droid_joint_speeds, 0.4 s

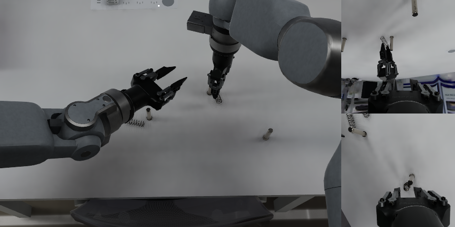R joints -152 -91 51 47 88 -35 -56, 551 -127 46, -20 1 -98, 89 -41 -19, 32. L joints -21 -47 101 -108 95 16 21, 533 -21 179, 61 -67 -43, 74 67 1, 37. Camera 100 6 1011, 37 -1 -93, -2 -100 0

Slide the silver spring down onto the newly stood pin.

[-0.05, 0.03, 0.09, -0.02, -0.09, -0.03, 0.02, 0.69, 0.00, 0.00, 0.00, 0.00, 0.00, 0.00, 0.00, 0.64]
